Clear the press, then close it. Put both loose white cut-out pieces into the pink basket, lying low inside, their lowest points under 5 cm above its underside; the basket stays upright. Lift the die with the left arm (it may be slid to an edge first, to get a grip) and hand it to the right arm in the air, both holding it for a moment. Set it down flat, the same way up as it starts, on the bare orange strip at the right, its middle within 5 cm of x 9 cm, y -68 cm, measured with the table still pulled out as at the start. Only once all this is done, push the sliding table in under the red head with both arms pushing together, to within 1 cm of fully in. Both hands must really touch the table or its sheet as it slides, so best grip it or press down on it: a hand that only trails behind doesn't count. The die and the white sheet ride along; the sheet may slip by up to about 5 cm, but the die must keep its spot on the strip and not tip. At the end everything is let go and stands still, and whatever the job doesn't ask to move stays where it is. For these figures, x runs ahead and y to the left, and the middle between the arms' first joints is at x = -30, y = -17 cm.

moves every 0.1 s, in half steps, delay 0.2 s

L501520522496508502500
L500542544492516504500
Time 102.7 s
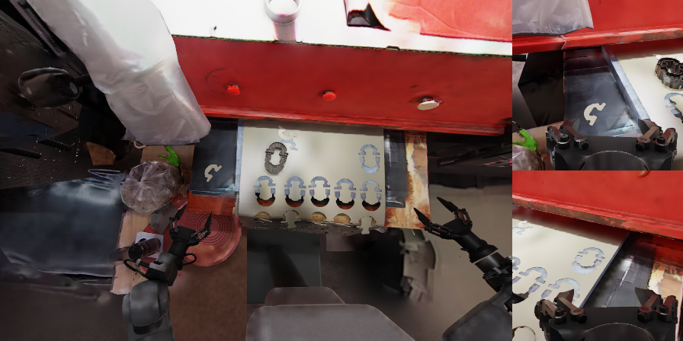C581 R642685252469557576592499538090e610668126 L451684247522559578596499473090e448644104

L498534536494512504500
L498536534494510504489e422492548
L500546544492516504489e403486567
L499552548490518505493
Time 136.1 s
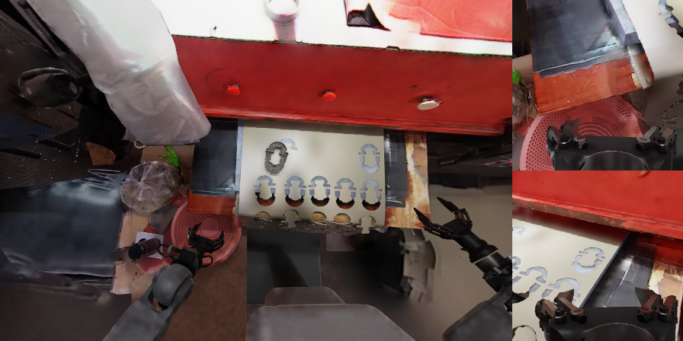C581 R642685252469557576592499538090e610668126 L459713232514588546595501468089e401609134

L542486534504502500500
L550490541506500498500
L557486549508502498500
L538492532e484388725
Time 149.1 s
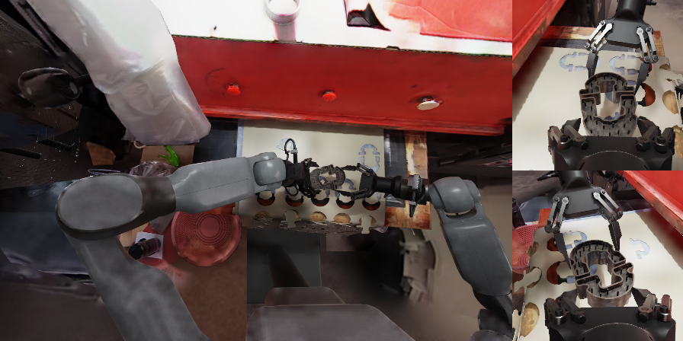C581 R569692272425563521527500596080e656649170 L557690273570571505506501400087e436587247

L496506498
L496506498
R524500501 L466504496
R550500501 L436500495
R548504505 L442504497
R550506501500512498490 L445506491498498502500e456506470
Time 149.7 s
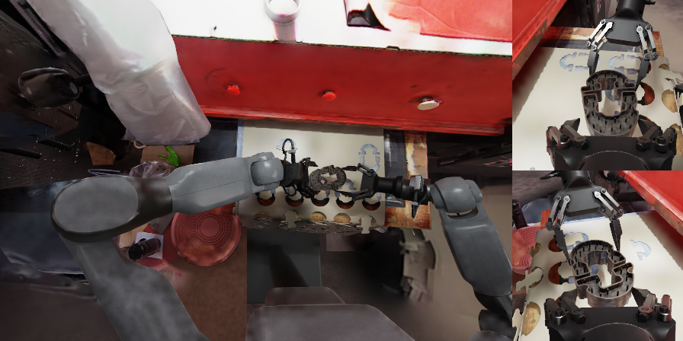C581 R571692272424562520526500597080e657648169 L553690273571571505506501400089e433587245

R558506495500518500490 L433504485498496502500e442510457
R568512494500522500490 L421504488498492500500
R548510493498516500490 L447504487
R546508494498518500490 L445510485500490502487
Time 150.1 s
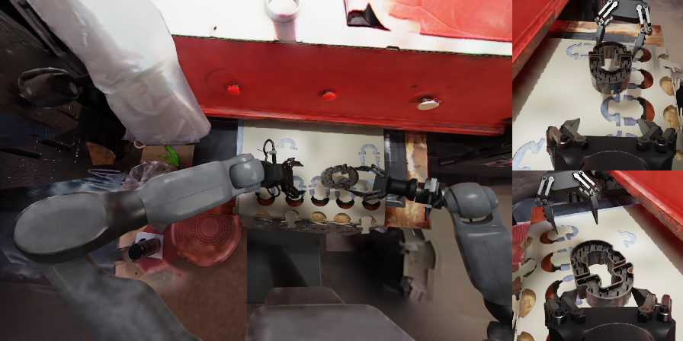C581 R584693272427563528536499593080e658646161 L539689272571570508509502400089e422587236

R556508493500522500490 L435514481500482500487
R568510492500526500490 L423518474498478500491e430526424
R544510492500516500490 L453514478498486500500e455522448
R548510493500516498490 L457512478500484498487
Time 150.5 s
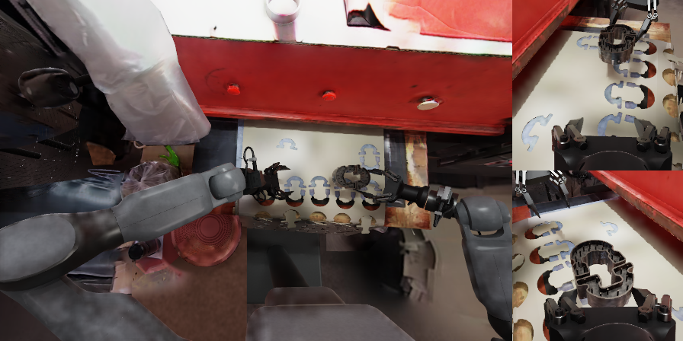C581 R593694271431563537547500588080e656645153 L529690271570570515519503402078e413588228

R562510495500522498490 L443514477502478498487
R570512496500526500490 L432520471498474498491
R570512492500526500490 L438518471498476498485
R576512492498528500490 L432520471500474498487e457532402
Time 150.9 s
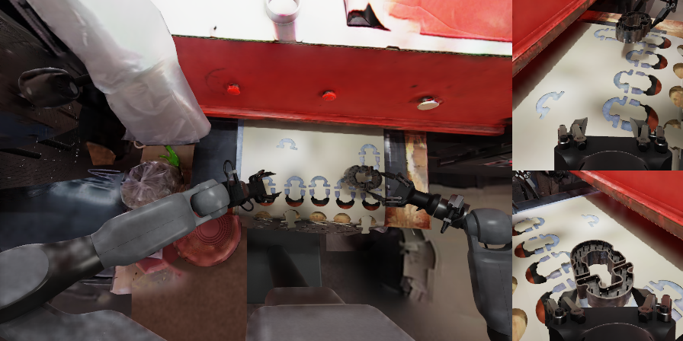C581 R604696270437563546558500581080e652646144 L518691269568568526533504406066e403592214

R572512492498526500490 L436518471500474498492e463532404
R572512492500526500490 L438518469498474498486
R574512492500528498490 L438518471500474498487
R572512492500528498490 L438520471498476498491
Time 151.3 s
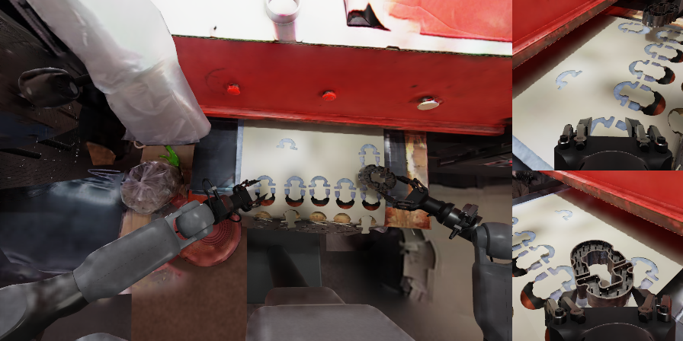C581 R617697269445562556572500570080e647648136 L504693265563566540551504414051e395597196

R570510492500526500490 L438520469498476496485
R574510492500526500490 L435518473500474496487
R572512492500526500490 L438520471498474498492
R570510492500526500490 L439518473500474498486
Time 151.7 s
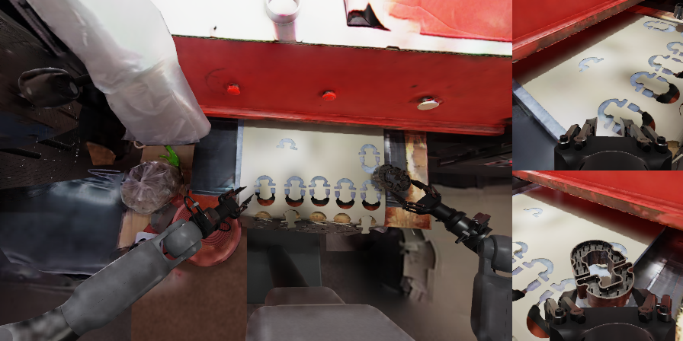C581 R631699268457563565583500555080e641650129 L491695262556564552566504425033e392599178

R574510492500526500490 L436520471500474496487
R572508492500526498490e485500485 L438524469498476498491
R568514492500526500490e487500487 L441528473498476498490e506486460
R566518491500524500490 L439532473500476498492e503482476
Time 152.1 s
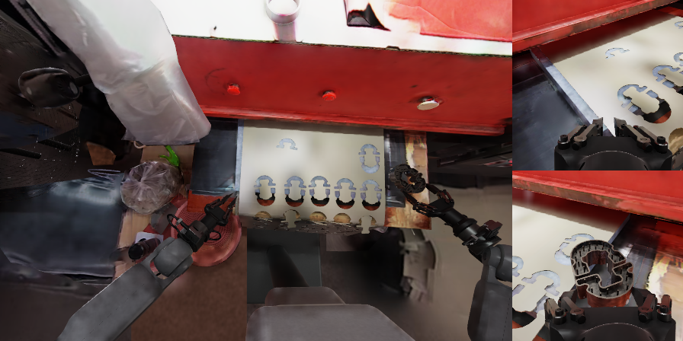C581 R646701266470563572592500539080e636652126 L478698258546562563579503439017e392600161

R570522490498524500490 L432540471498476498495
R544512496500516500490 L455530478496484500500
R532524500500512498490 L461538478496486500494
R532538500500512498490 L459546480500486498495
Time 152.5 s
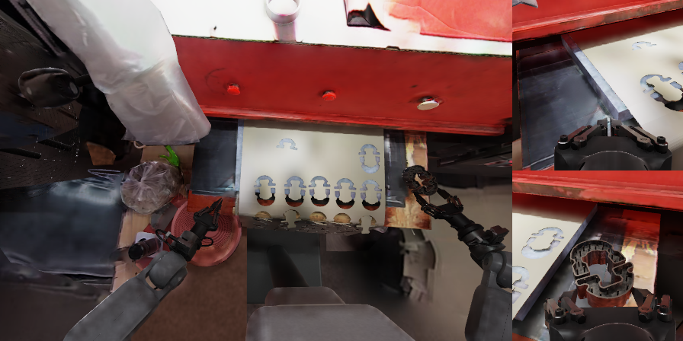C581 R658705264481563575597501523080e633653124 L466702255537560571588502453006e393598156

R534546498500512500490 L455556474496486498500
R526538499500508500490e498504504 L461548476496488500500
R516524501e504498502 L477530483496494500500
R506520502 L485530483496496500500
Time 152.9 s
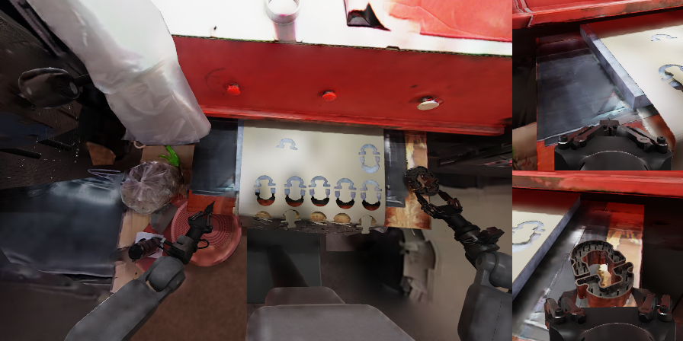C581 R665713264488563577599500515080e630656125 L457710253529559576593501463000e392598158

R502520502500502500490 L485528487
R502520502 L487530485496496502500
R502516502 L487526487
R504514502 L493522484
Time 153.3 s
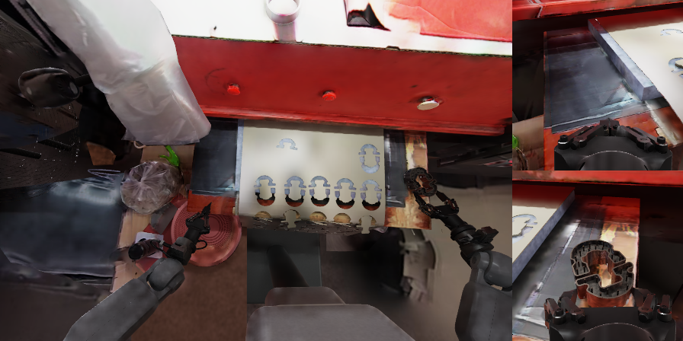C581 R666717264489563577599501514080e630656125 L454713252527559576594501466000e392599161

R504512502 L491520486498498500500
R502510502 L493520488
R502510504 L493520486
R502510504 L491518486496498500500
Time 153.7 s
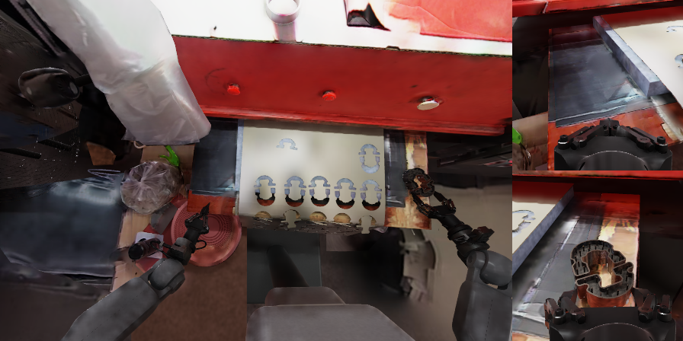C581 R666719264489563577599501513080e630657126 L453716252526558577595501467000e392599164

R502508502e506494500 L493516486
R502504502e506494498 L499514488
L499512488
L499508490
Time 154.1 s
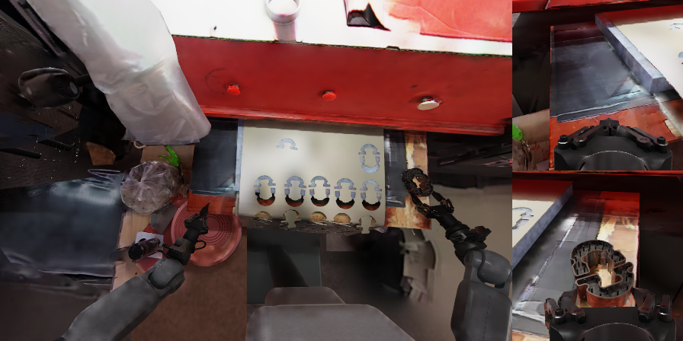C581 R666721264489563577599501513080e630657126 L451717251525559577595501468000e392599166

L499508490
L499508490
L499508490
L499508490
L499508490
L500506492
L500504494
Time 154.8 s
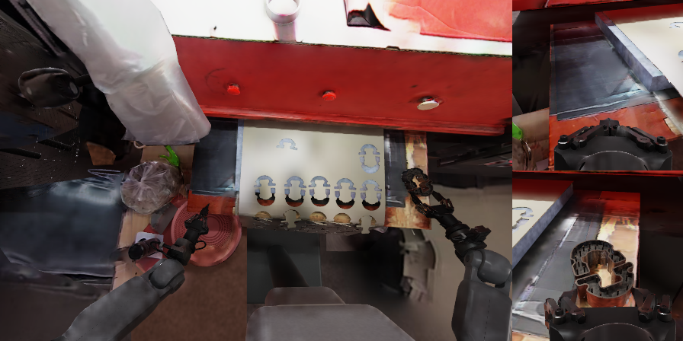C581 R666721264489563577599501513080e631656126 L452718251525559577595501468000e392599167

hold
hold
hold
hold
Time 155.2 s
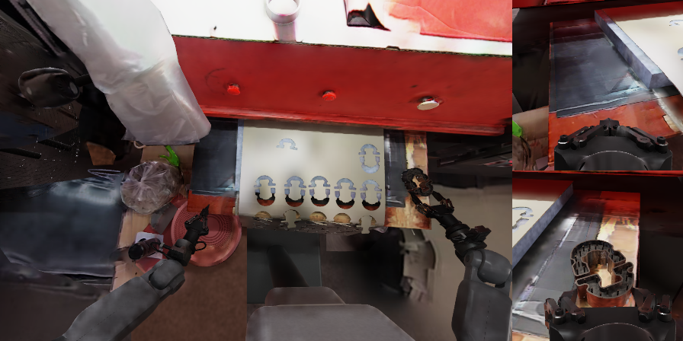C581 R666721264489563577599500514080e631656126 L452719250525560576595500468000e392599167

R500500500500500500514
R500500500500500500511
R500500500500500500509
hold
hold
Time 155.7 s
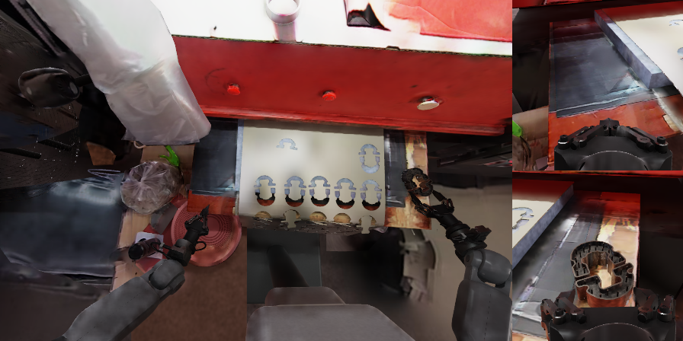C581 R666721264489563577599500514087e631656126 L452719250525560576595500468000e392599167

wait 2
R504496470
R509488443
R502492424500500500483
R492494422500500500483
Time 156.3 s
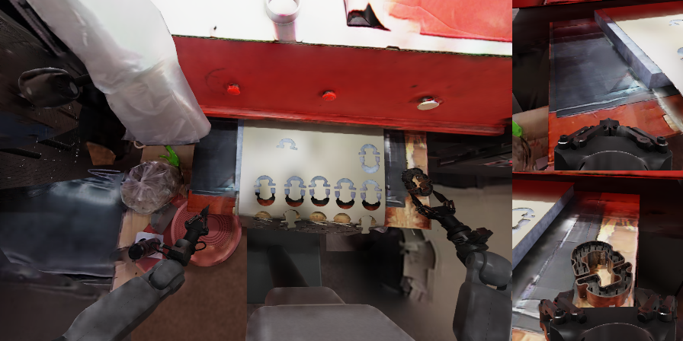C581 R667720261489563577599500514089e630655124 L452719250525560576595500468000e392599167

R488500431498502500488
R475504437498502500461
R463506446500500500463
R465508452498500502474
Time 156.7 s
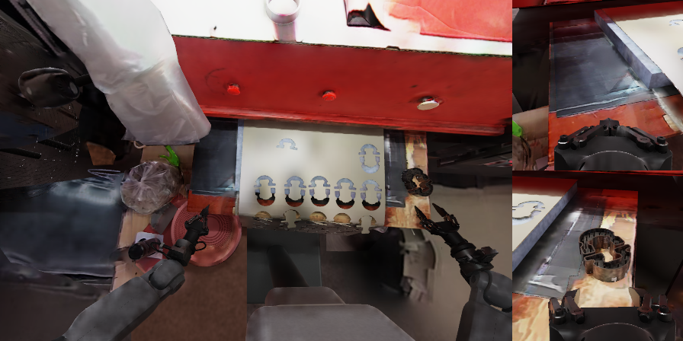C581 R665718248490562577599499513068e624650114 L452719250525560576595500468000e392599167

R474512461498500502462 L500506500
R478512469500500500469 L500510500
R481514473500500500480 L500512502
R481514479 L500510502
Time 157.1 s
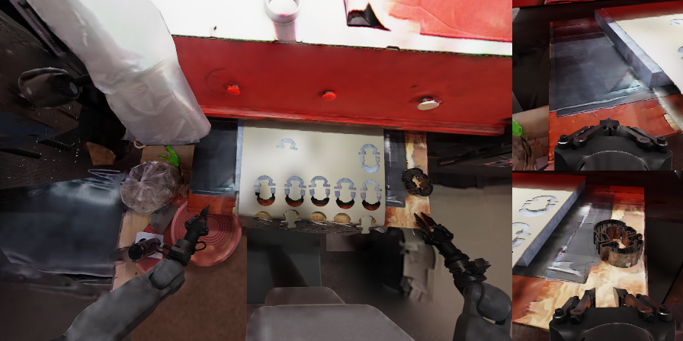C581 R660719240490562578599499513010e617647108 L451720250525560576595501468000e391600168

R485512483 L500508500
R489508489 L500504500
R496510492498500500496e508488496 L500506500
R496512496e512488497 L500506500
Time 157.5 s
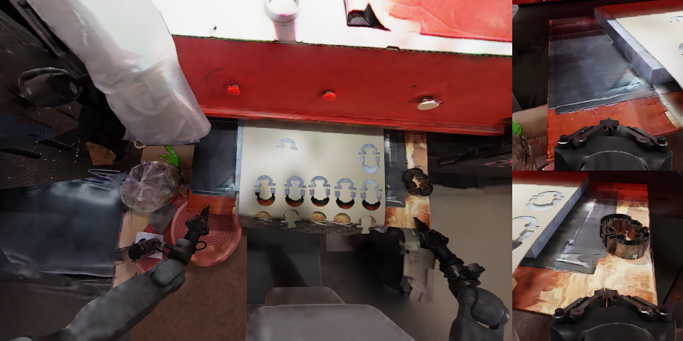C581 R657721237490562578599500513004e614647106 L451721250525560576595501468000e391600171

R494512496 L500508498
R496512496 L500508498
R498514494 L502508498
R498512496 L500506498
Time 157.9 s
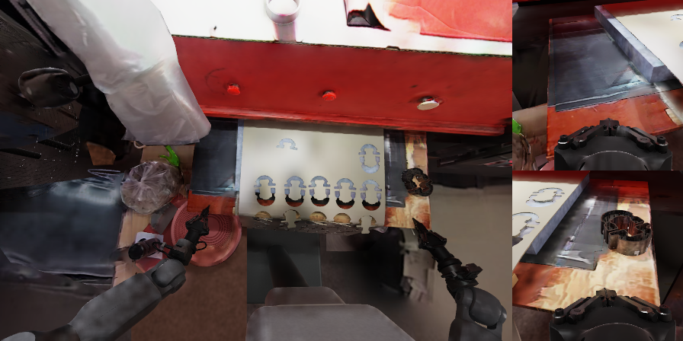C581 R657723236490563577599500513000e615645105 L451722249525560576595501468000e391601173

R498508498e508492500 L500504498
R498504498e510492497 L500504498
R498504496 L500504498
R498504496 L500504498
